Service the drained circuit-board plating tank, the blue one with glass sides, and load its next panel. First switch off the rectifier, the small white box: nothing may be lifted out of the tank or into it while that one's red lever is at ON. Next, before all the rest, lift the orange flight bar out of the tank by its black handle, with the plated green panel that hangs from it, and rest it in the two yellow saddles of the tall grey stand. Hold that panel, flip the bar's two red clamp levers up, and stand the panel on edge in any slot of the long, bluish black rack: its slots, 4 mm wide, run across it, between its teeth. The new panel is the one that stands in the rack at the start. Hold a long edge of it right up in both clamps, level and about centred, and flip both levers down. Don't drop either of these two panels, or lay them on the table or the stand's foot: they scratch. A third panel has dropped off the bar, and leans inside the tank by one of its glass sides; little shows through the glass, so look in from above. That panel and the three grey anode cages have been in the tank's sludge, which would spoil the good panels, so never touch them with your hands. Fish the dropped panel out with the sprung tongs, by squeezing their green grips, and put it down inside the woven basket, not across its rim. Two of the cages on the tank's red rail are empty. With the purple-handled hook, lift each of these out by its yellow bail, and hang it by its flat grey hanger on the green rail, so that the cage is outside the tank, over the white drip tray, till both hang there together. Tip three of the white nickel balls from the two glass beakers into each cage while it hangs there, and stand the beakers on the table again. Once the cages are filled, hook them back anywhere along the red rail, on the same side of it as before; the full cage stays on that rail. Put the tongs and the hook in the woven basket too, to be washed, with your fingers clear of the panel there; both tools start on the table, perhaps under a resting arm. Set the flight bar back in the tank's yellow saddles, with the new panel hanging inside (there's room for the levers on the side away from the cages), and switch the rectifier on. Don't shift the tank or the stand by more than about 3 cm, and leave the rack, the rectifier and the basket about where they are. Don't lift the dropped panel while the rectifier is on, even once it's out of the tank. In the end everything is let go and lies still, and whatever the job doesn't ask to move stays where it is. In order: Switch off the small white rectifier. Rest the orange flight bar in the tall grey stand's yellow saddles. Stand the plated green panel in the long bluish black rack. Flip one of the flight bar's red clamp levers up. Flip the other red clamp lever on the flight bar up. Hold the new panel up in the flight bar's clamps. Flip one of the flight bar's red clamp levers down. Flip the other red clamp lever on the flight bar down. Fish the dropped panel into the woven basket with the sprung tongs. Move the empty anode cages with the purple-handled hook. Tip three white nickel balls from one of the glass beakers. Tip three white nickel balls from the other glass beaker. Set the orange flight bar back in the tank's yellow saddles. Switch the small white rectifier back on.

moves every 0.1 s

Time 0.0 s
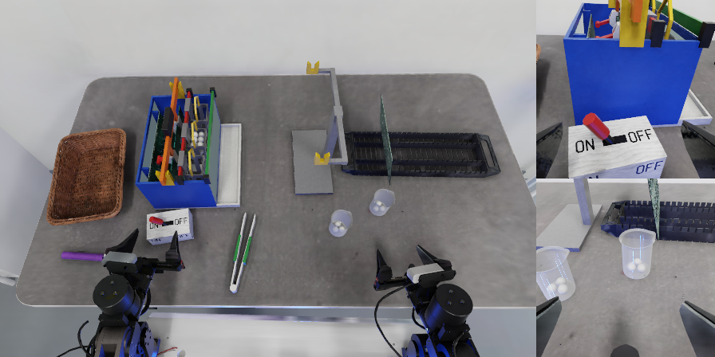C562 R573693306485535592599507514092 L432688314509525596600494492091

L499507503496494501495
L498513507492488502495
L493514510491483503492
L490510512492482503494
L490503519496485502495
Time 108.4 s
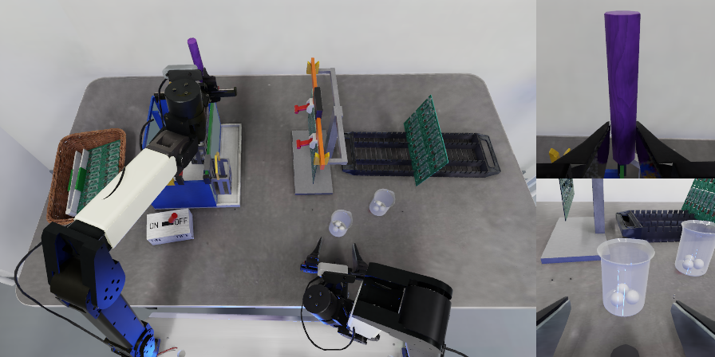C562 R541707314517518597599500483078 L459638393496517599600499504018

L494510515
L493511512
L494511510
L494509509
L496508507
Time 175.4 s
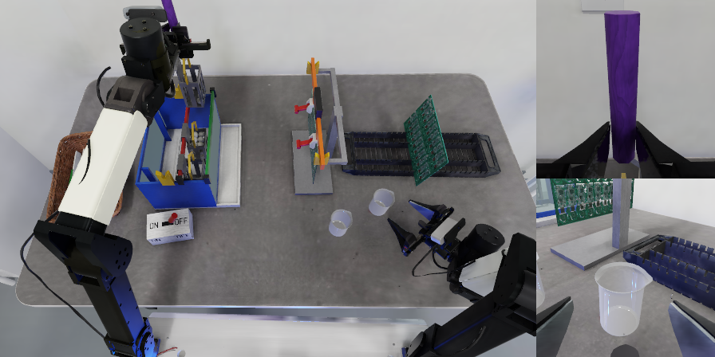C562 R580700333437518576577499564074 L449616401499520598600500501018

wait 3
L501505499
L502511499
L501521499
L501525499
L500530499
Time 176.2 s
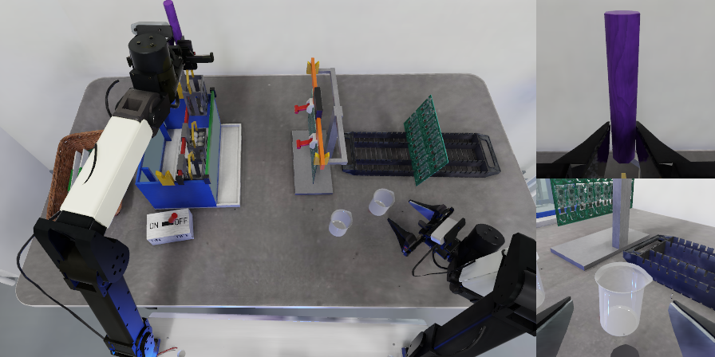C562 R580700333437518576577499564074 L450625401499521598600500501018

L498532499
L498521499
L496517499
L492520498
L493524498
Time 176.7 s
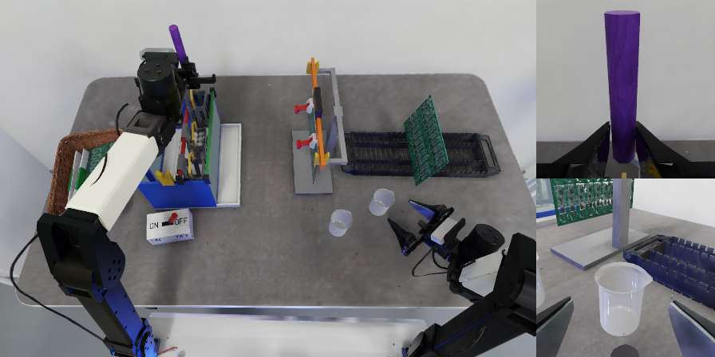C562 R580700333437518576577499564074 L448639400500521598600500500018

L496524499
L499520499
L500519499
L500519500
L500520500
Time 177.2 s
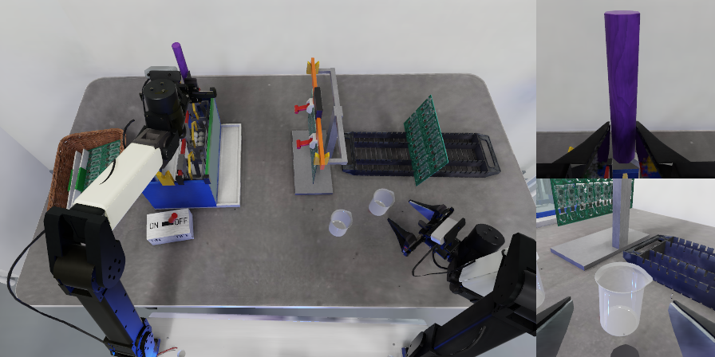C562 R580700333437518576577499564074 L447649400500520598600499500018

L501521500
L501521500
L507515500
L514508500
L519504500
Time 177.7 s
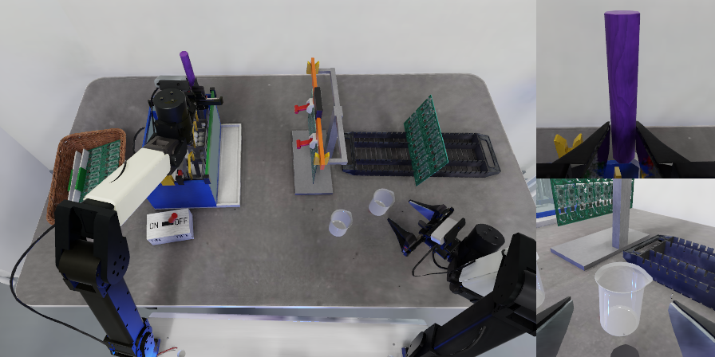C562 R580700333437518576577499564074 L450654400500519598600500500018

L518503500
L510499500
L503494499
L499482499
L498473498
